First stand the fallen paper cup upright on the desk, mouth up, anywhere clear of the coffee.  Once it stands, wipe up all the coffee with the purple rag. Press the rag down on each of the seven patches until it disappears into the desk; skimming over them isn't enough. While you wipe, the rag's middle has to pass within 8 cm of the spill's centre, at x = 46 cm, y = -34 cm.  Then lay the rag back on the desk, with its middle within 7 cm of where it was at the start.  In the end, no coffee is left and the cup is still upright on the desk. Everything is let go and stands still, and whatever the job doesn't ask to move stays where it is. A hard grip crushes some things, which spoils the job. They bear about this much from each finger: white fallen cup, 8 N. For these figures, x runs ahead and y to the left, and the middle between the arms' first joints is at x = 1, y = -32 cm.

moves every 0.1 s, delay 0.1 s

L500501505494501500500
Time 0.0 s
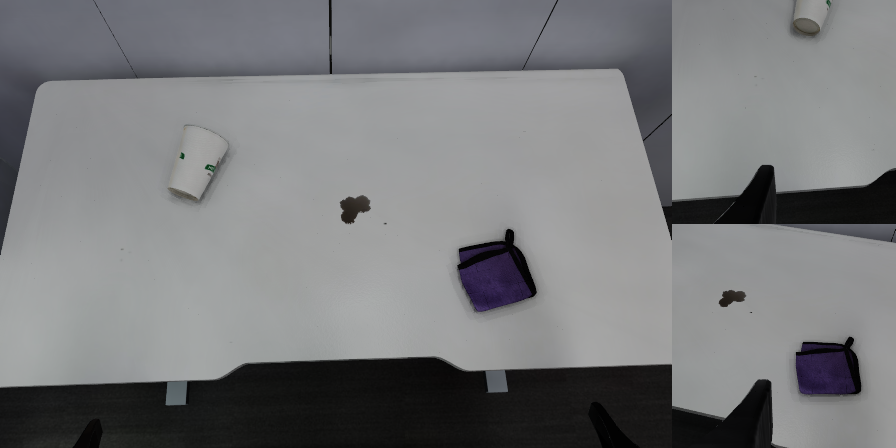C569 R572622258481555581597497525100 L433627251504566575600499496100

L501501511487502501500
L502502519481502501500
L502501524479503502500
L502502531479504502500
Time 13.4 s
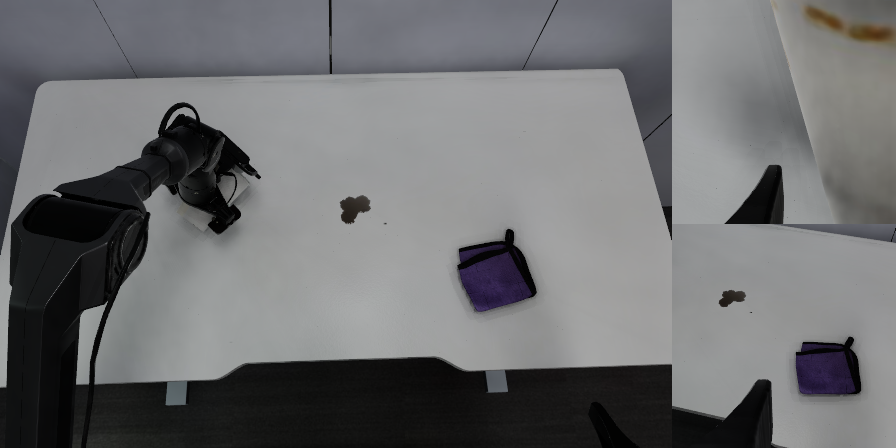C569 R572622258481555581597497525100 L441707338477597498575516436094

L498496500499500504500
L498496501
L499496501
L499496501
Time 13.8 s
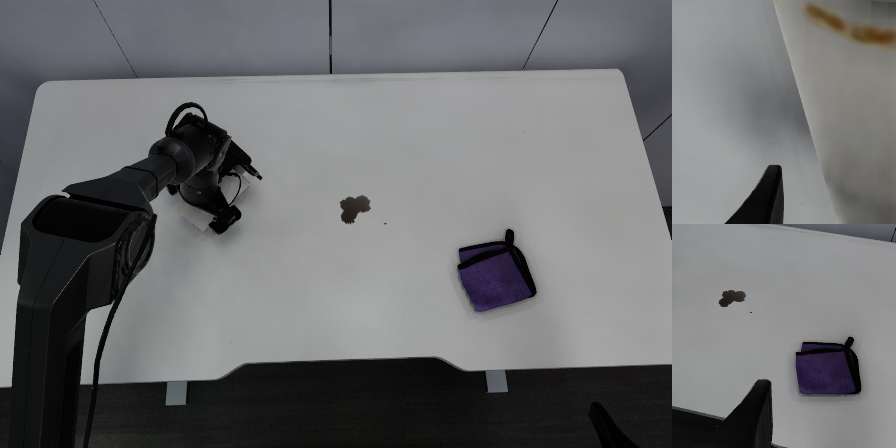C569 R572622258481555581597497525100 L440707338474597497575518436094

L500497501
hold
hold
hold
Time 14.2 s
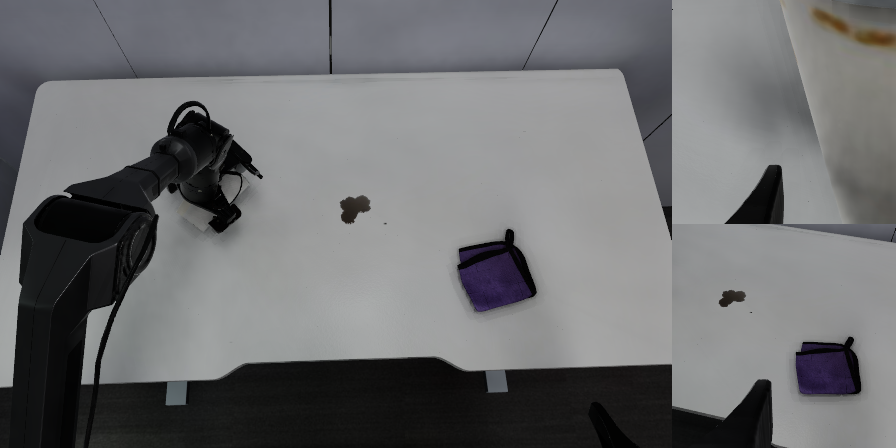C569 R572622258481555581597497525100 L440706338473596497574519435094

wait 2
L505498505501498499506
L509495511502496498506
L513495514503494497500
L514497514503494497500
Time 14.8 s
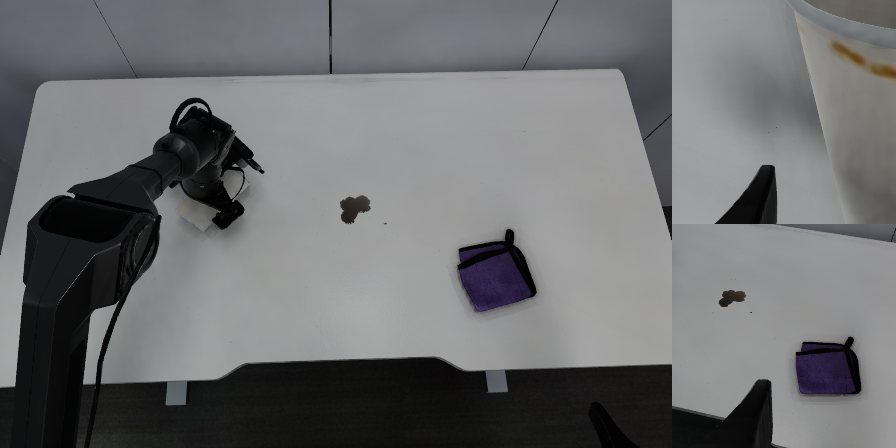C569 R572622258481555581597497525100 L441706341473596498575520437099

L513500511502494497500
L511502509501495497500
L508501504501496497500
L507502503501497498500
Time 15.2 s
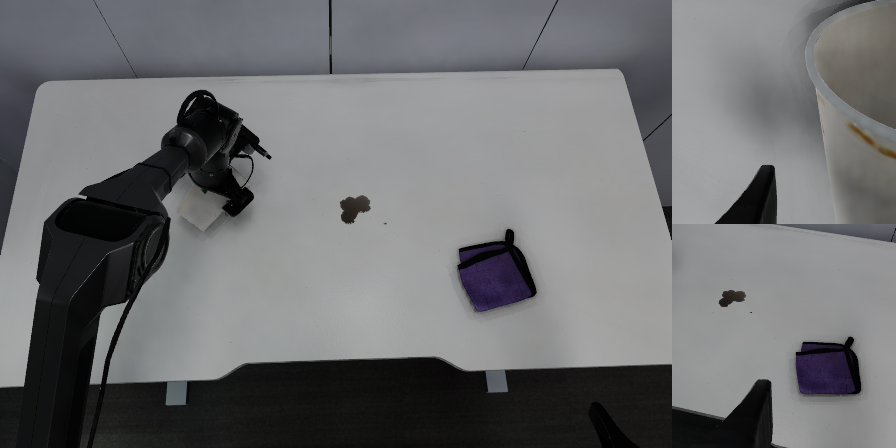C569 R572622258481555581597497525100 L444705345474597500579521442099

L507503504501497498500
L508503506501497498500
L508504505501497497500
L507504505501497497500
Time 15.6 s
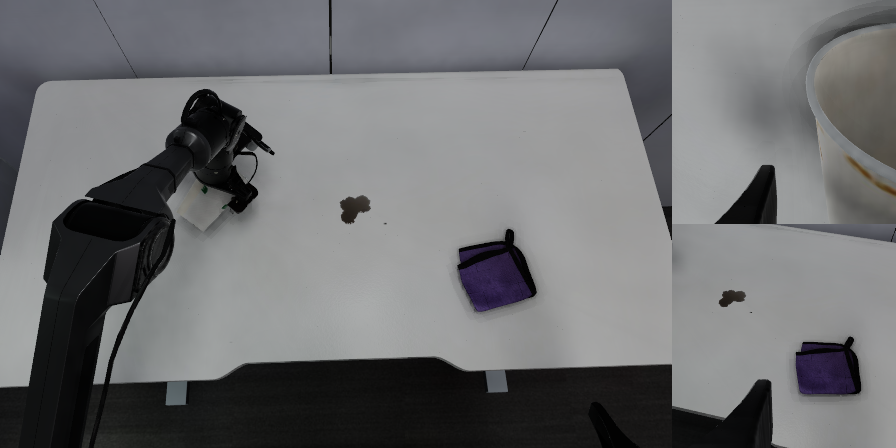C569 R572622258481555581597497525100 L446706347475597501580521444099

L506503503500497498500
L504501501
L503500499
L503500499
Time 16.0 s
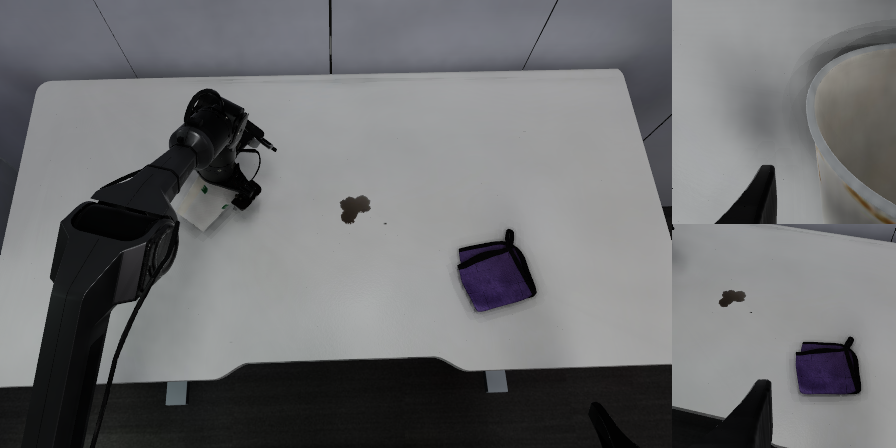C569 R572622258481555581597497525100 L447707348476597501582521446099

L503500500
L503500500
L502500499
hold
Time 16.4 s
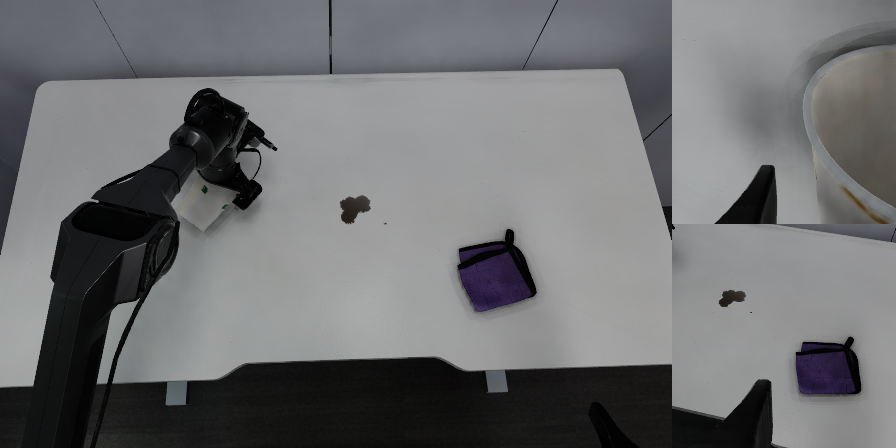C569 R572622258481555581597497525100 L447707348477597500582520446099

hold
hold
hold
L500500500500500500475
L500500500500501500475
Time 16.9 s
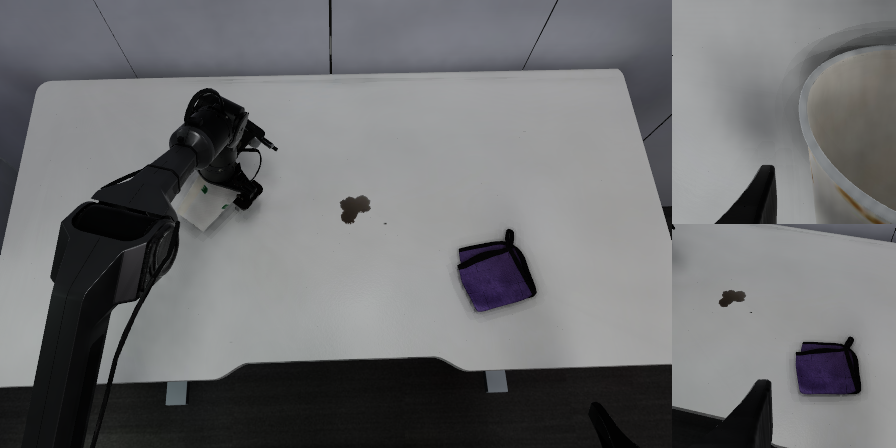C569 R572622258481555581597497525100 L447707348477597500582519447093

L500500500500500500487
hold
hold
hold
L500500500500500500506
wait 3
L501489502504501499500
L502479504508502498500
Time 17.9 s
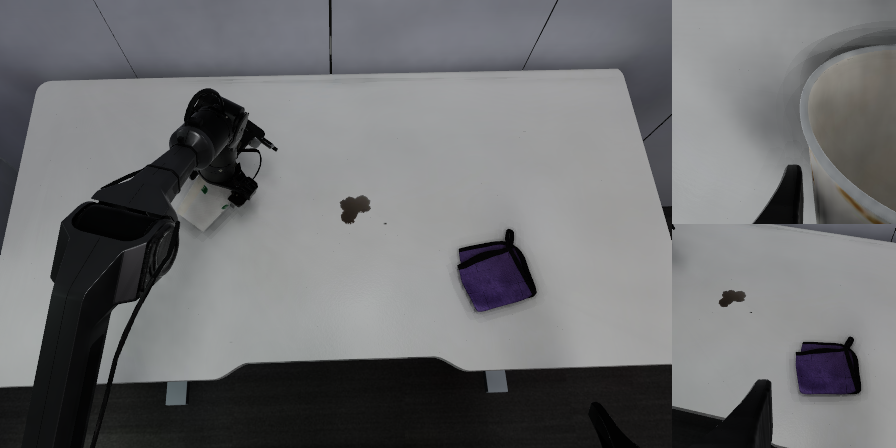C569 R572622258481555581597497525100 L447707347477597499582519447078

L505472511515503496500
L507469519521504494500
L508472523524505493500
L509475525525505492500
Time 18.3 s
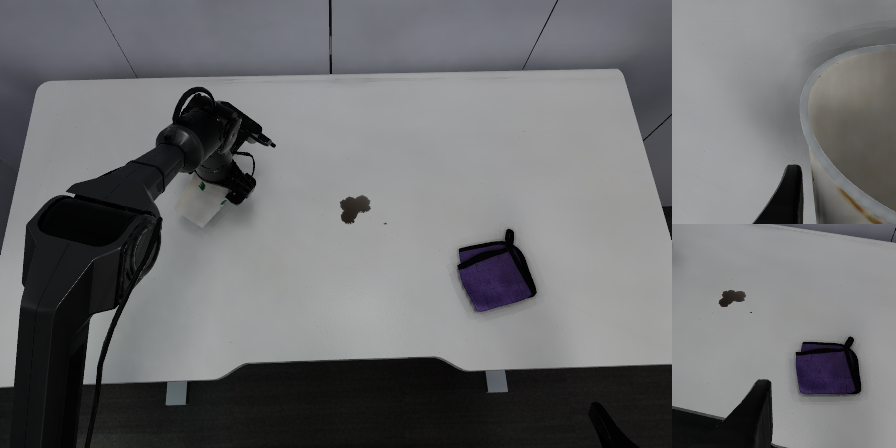C569 R572622258481555581597497525100 L449700349481597513582523448078

L510478527524505490500
L511479529523505489500
L511481530523504488500
L510482530522504487500
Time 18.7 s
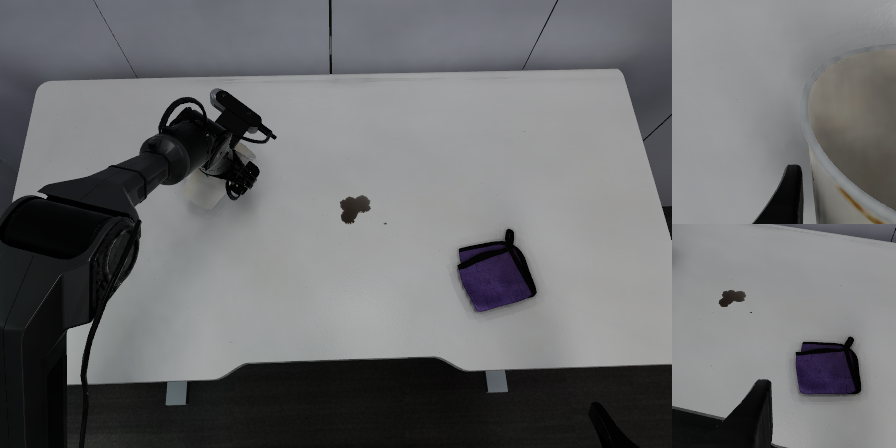C569 R572622258481555581597497525100 L452694356492593537582527449078

L510484531521504486500
L511485531521505485500
L512486530520505484500
L512488529520505483500
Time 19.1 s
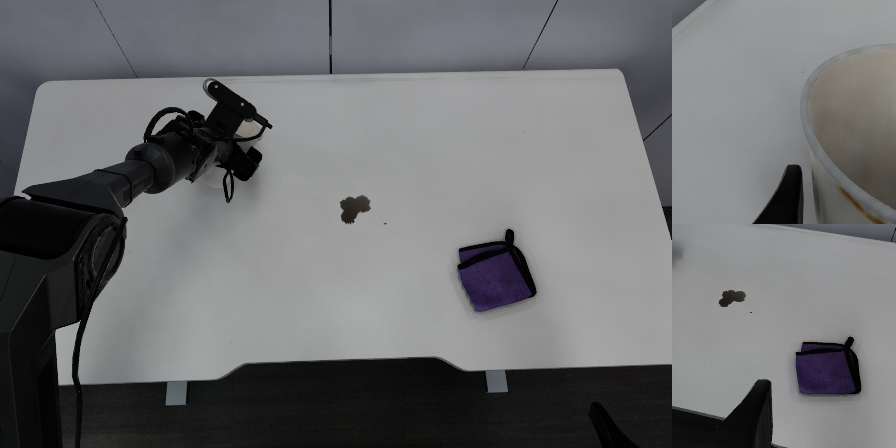C569 R572622258481555581597497525100 L456691364507582557584526452078

L511492527518505483500
L512496524516506482500
L511498521515507482500
L510497520515506482500
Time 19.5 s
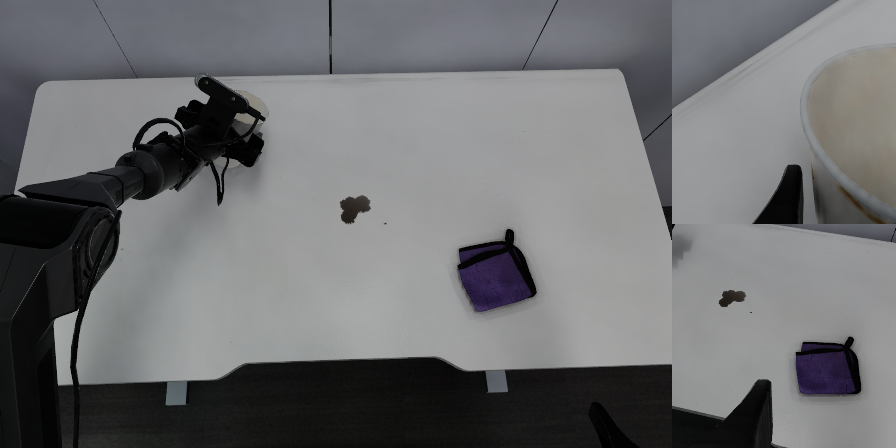C569 R572622258481555581597497525100 L459690372524567570586519453078

L508494517512505486500
L507493515511505487500
L506493514511505487500
L506494512511505487500
